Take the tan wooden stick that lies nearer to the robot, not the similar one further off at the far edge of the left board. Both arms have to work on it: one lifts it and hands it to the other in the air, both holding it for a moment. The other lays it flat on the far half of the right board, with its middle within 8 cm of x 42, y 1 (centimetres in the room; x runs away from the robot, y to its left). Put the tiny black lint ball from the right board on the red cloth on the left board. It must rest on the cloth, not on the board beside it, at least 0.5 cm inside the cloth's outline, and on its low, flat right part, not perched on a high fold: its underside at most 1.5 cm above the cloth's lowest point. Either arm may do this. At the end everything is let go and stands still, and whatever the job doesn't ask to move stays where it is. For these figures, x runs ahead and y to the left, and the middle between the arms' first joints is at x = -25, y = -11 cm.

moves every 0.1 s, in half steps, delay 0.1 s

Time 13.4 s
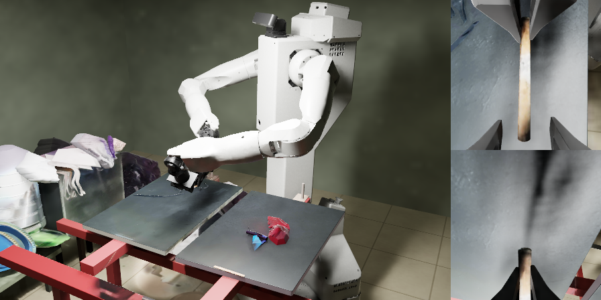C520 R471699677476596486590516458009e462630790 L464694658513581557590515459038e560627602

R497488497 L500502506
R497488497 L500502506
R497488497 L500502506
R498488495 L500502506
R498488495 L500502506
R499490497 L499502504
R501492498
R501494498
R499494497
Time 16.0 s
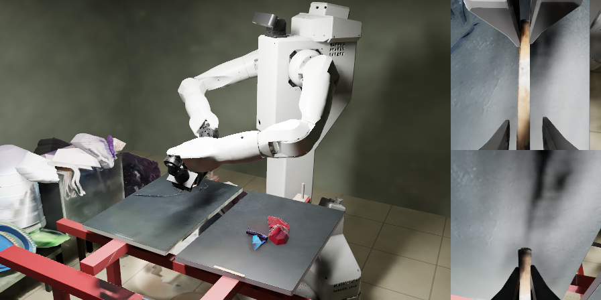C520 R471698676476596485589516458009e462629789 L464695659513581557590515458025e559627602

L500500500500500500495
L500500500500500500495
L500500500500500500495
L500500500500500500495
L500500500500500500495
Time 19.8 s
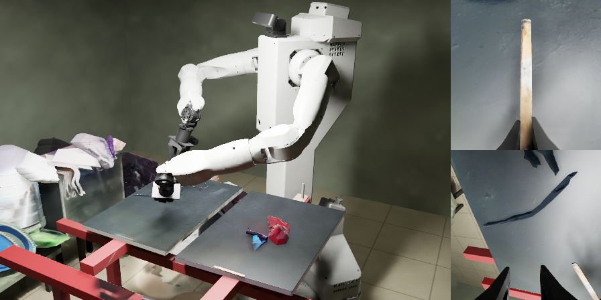C520 R445683705464593492578525443025e459617817 L444703651493577564600507504009e552633609

R443484545501510504500 L471530504504478495500
R458488534501508504500 L487526508504488495500
R456488533501508504500 L487522508504486495500
R451488536501510504500 L480524503504480495500
R441484545502512507500 L473528503504476495500
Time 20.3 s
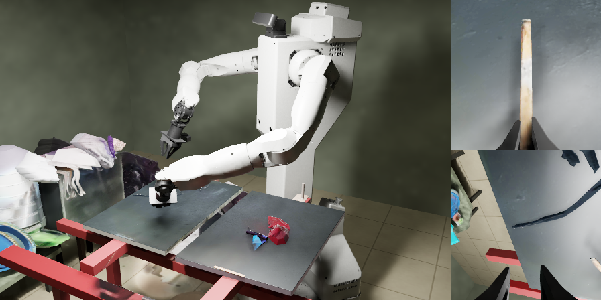C520 R434680713461592495573528438025e460614823 L438708651485576564598503519009e551638612

R458488534501508504500 L487522506503486497500
R457490531501508504500 L495524509503494497500
R450488537502508505500 L492526505503494499500
R445486542502510505500 L486528503503492499500
R454488532501508504500 L493518508
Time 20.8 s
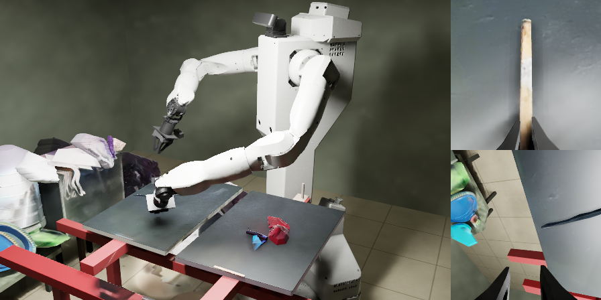C520 R425677720457590498568531434025e461612827 L435714651480575563596500530009e549640615

R462490529501506504500 L495512507
R468494525501506503500 L494508504
R470494523499506502500 L495506502
R474492520499504502500 L496506505
R474494520501504503500 L496506505
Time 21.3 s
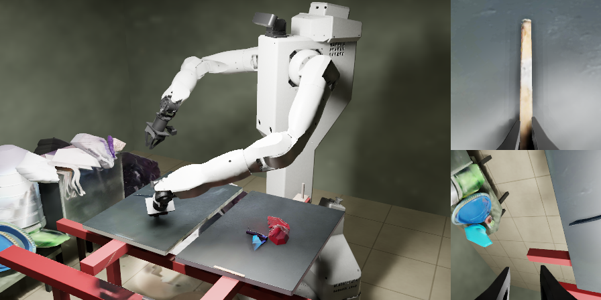C520 R414674727454589502562534429025e462610831 L434717651480575563595499531009e548642617

R479496516 L497508503
R486498510499502502500 L499506504
R488498510 L499506504
R485498512499504502500 L499508504
R485498512 L498508506
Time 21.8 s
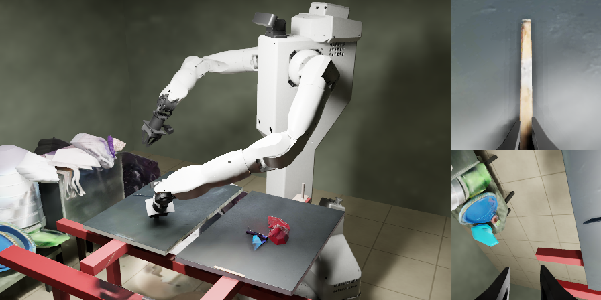C520 R410673730452588503560535428025e462609832 L434718651479574564595499532009e548643617

R488498509 L498508506
R494498506 L498504506
R497500503e498490499 L499502504
Re498490499
R496496501
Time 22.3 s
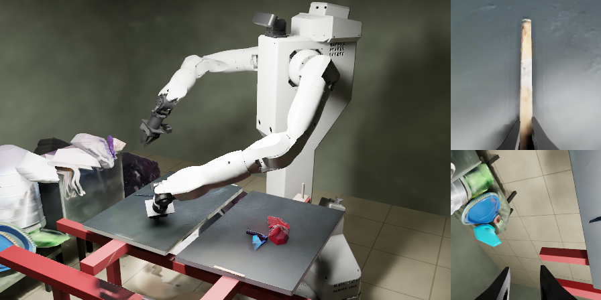C520 R408673731452588503559535427025e462609833 L434720651479574564595499532009e547643618

hold
hold
R502504501
R502504501
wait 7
L499500502500500500516
L502500501500500500516
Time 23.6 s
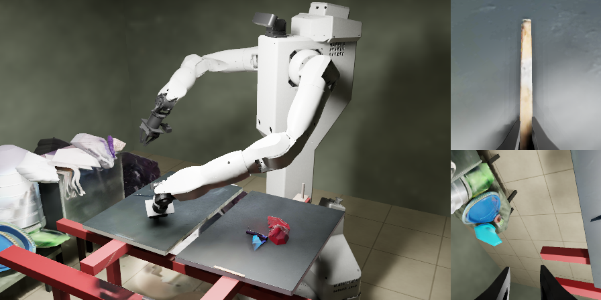C520 R408672731452587503559535427025e462608833 L434720652479574564595500531011e547643618

L500498500500500500510
hold
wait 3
L504472506
L508444513
L523428532489510500500
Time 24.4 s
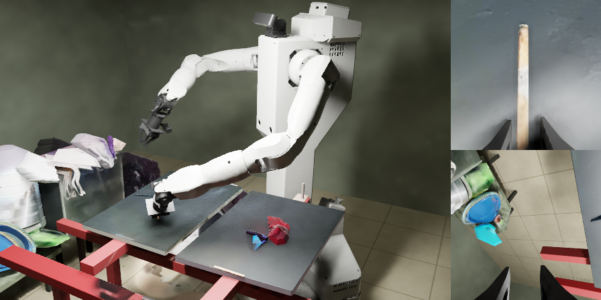C520 R408672731452587503559535427025e462608833 L434718655480574564595499531023e548642617

L532424535478516503500
L533434544475520504500
L531448549480520503500
L529468538482514502500
L531476543481514500500
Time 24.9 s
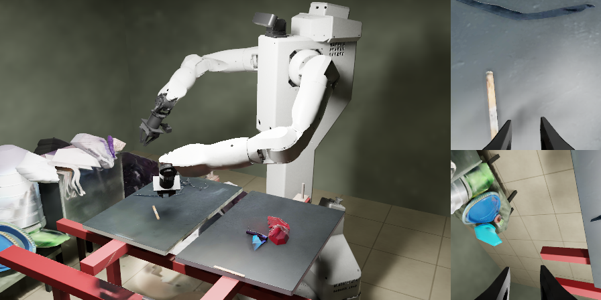C520 R408672731452587503559535427025e462608833 L442704667487584553598504517023e551635611

L537478545478518501500
L532478541480516501500e496494499
L528472546482516502500e493496502
L532482552480516501500
L535492551482516498500
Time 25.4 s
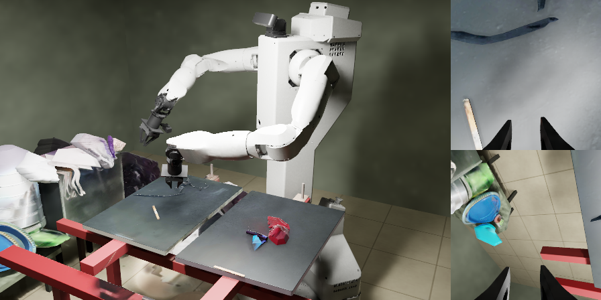C520 R408672731452587503559535427025e462608833 L450700677493592539600507503023e550633610

L533490561483518500500
L531488560480518501500
L526484552482516502500
L526488556482518502500
L530496558480518501500
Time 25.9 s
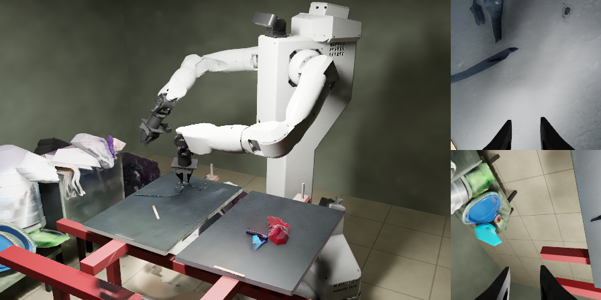C520 R408672731452587503559535427025e462608833 L459700691498597523599505487023e544631612

L529498555483516500500
L528502559483518500500
L528506557480518501500
L526506552482516502500e468516535
L521510548489512502500e484530533
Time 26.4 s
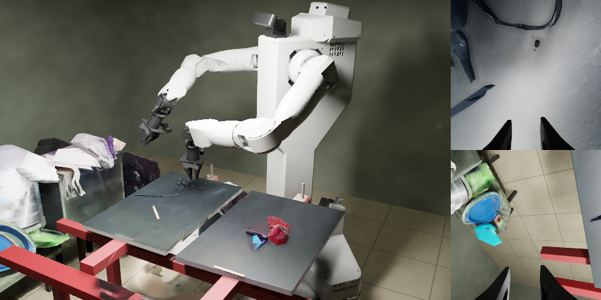C520 R408672731452587503559535427025e462608833 L468703704501600506596501472023e536630618

L518520538496506501500
L525530526495504496500
L519524518494504498500
L508512513e505528517
L502508511e510532514
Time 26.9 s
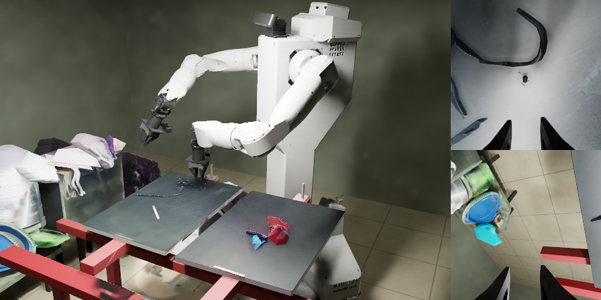C520 R408672731452587503559535427025e462608833 L472707711500600500594500466023e533635623

L505518508
L514524503
L506518502
L501512503
L497510501e510520508
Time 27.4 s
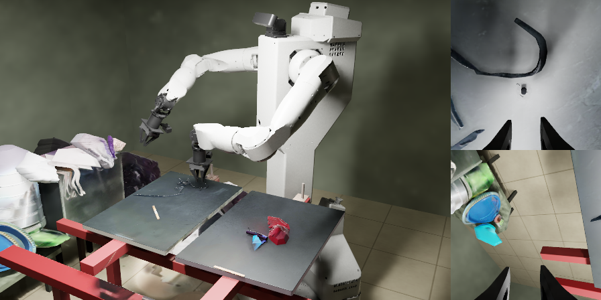C520 R408672731452587503559535427025e462608833 L473710713500600500594500467023e534640625

L500506500e510518508
L506506500
L506504500
hold
hold
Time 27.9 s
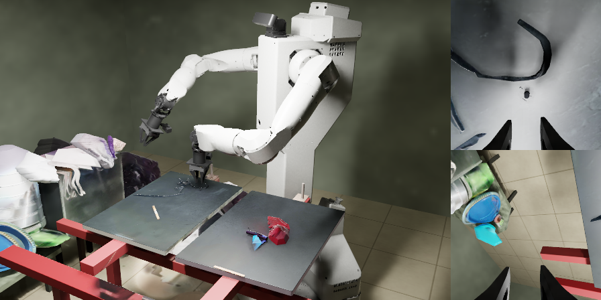C520 R408672731452587503559535427025e462608833 L473712713499600500594501466023e536642626

hold
L501512504
L503526510
L504524508
L506526506
L501524503e513524511
L498522499e513524511
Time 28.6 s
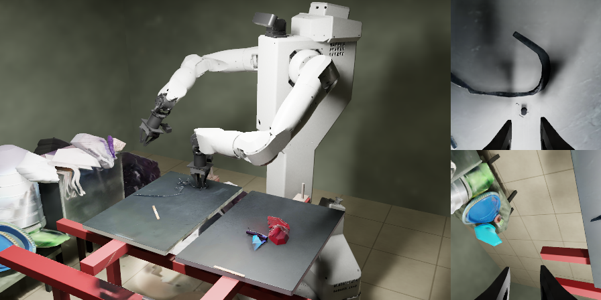C520 R408672731452587503559535427025e462608833 L473716715500600500594500467023e536645628

L504520501
L506520500
L500512500
L500512500
L500512500
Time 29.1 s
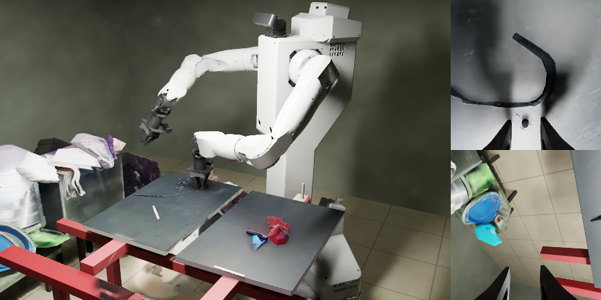C520 R408672731452587503559535427025e462608833 L473720715500600500594500467023e538648630

L500514500
L500514500e510516508
L500510500500500500495e510516508
L504512501500500500495
L504510499500502500495
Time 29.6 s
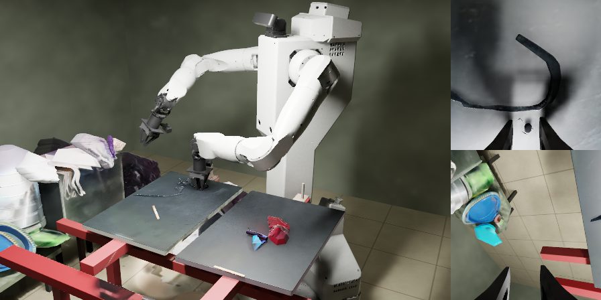C520 R408672731452587503559535427025e462608833 L473721715500600500594500467020e539650631

L504510499498502499495
L505510498498500499495
L505510498500500500495
L506510496498500499495
L506508496498500499495
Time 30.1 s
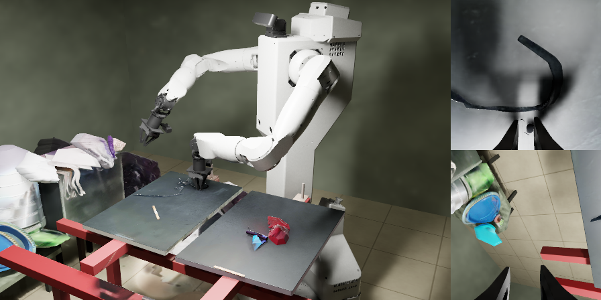C520 R408672731452587503559535427025e462608833 L473721715500600500594500466011e539650631

L505508498500500500495
L505508498501500498495
L508508496499500497495
L506508496
L506508496
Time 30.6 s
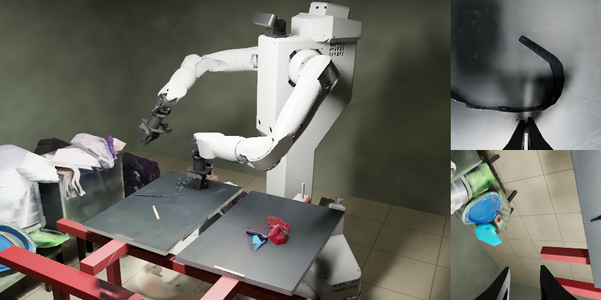C520 R408672731452587503559535427025e462608833 L472721715499600500594501466003e539650631

L506508496
L506508496500500500507
L506508496
L508508496
L507508498
L506508500
L504506499
L504506499
L504506499
L504506499
L504506499
L504506499
L504506499
L504506499
L517480487
L530452475
L541446457
L537452445
L537458439
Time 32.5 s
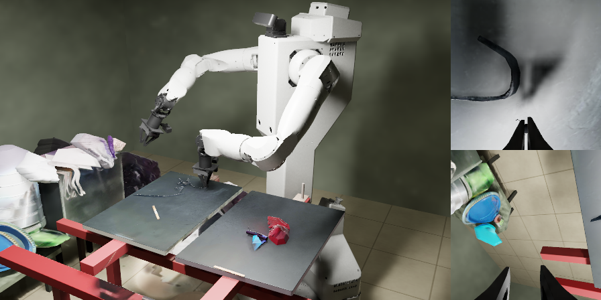C520 R408672731452587503559535427025e462608833 L480716712500600501593500464003e543648625

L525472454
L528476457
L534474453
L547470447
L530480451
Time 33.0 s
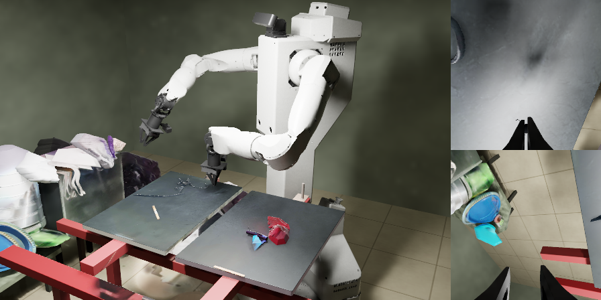C520 R408672731452587503559535427025e462608833 L491710702500600501593500464003e553643615

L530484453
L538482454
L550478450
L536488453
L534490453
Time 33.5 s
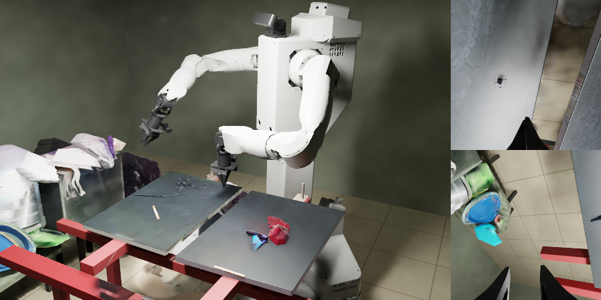C520 R408672731452587503559535427025e462608833 L501707691501600500594500465000e566637605

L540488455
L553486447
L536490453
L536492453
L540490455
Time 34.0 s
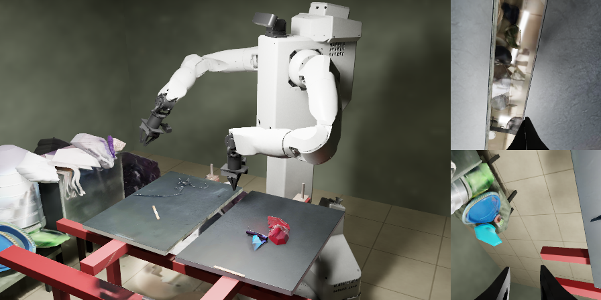C520 R408672731452587503559535427025e462608833 L511705680500600500594500466000e580630598

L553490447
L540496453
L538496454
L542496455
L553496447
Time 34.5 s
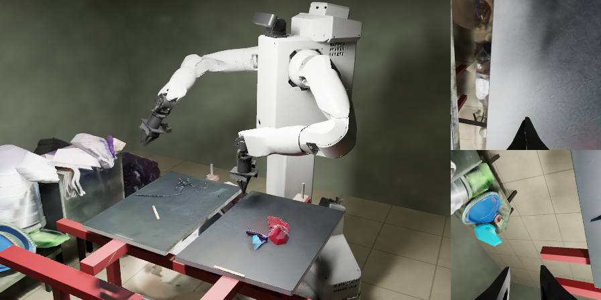C520 R408672731452587503559535427025e462608833 L521705671499600501594501465000e593623594

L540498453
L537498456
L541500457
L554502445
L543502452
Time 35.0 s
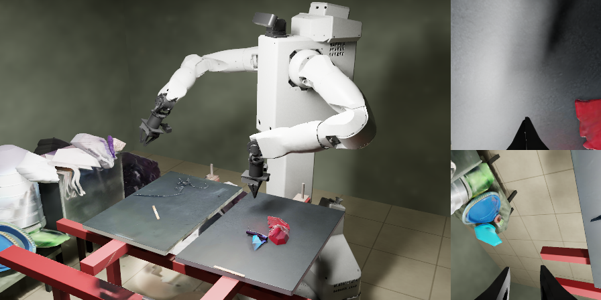C520 R408672731452587503559535427025e462608833 L533706661499600501594501465000e608614592

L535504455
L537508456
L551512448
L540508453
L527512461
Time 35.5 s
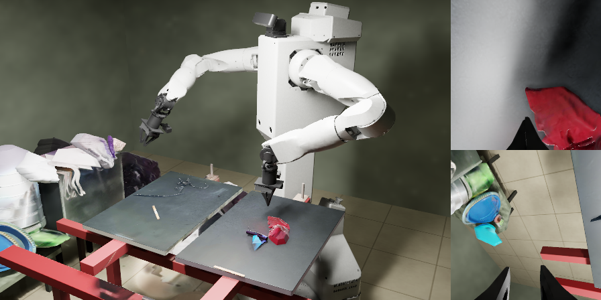C520 R408672731452587503559535427025e462608833 L545709650501600501594500466000e621604592

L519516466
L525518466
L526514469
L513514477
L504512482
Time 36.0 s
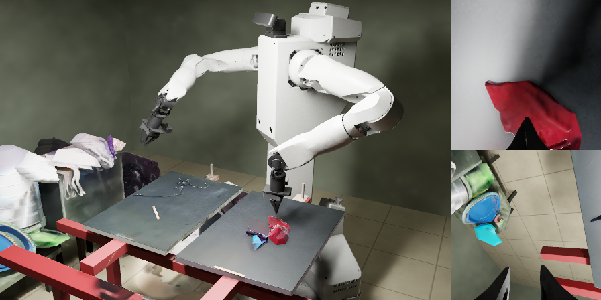C520 R408672731452587503559535427025e462608833 L551713644500600501594500466000e627600593

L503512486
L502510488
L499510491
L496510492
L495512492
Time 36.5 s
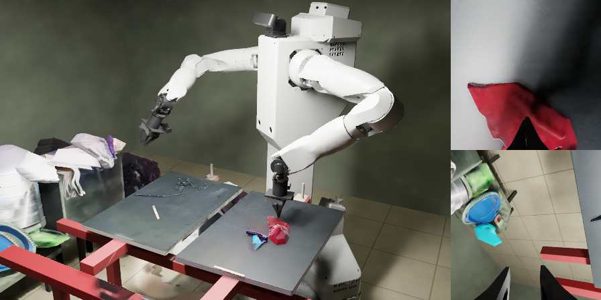C520 R408672731452587503559535427025e462608833 L553717642501600500594500466000e627600593

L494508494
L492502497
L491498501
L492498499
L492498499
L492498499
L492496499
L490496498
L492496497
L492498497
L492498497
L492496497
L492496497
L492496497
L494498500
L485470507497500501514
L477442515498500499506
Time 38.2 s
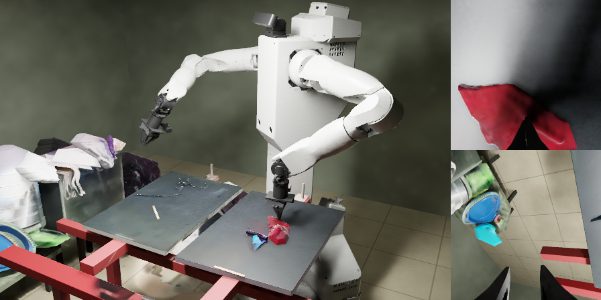C520 R408672731452587503559535427025e462608833 L553718641501600500594499466002e627600593

L476452513
L468464518
L465468528497498501505
L451460546501500503506
L454470539502502505505
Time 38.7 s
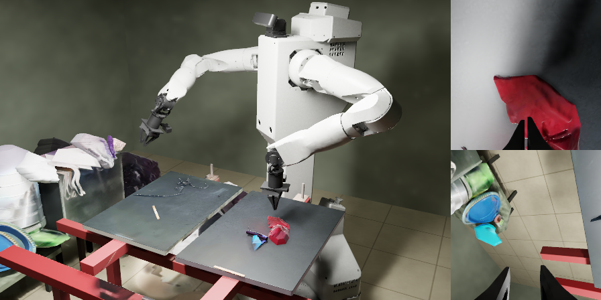C520 R408672731452587503559535427025e462608833 L548709647502600499594498466003e624602592

L457478536501500503505
L458482540
L445478552
L453482541
L458486540e460546505
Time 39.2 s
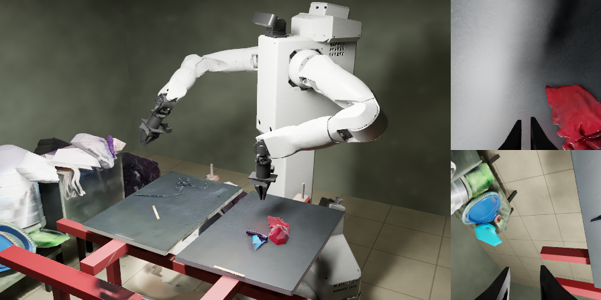C520 R408672731452587503559535427025e462608833 L536704657500600500594500466008e613610592

L457490542e450554508
L449494558e432566512
L463498555
L462496546502502501507
L457496538498498499507
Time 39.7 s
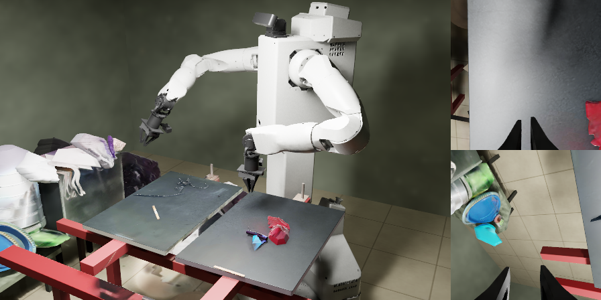C520 R408672731452587503559535427025e462608833 L527701668500600501594500466009e601621594

L439496550
L450492544
L456494539
L455500537
L440502549
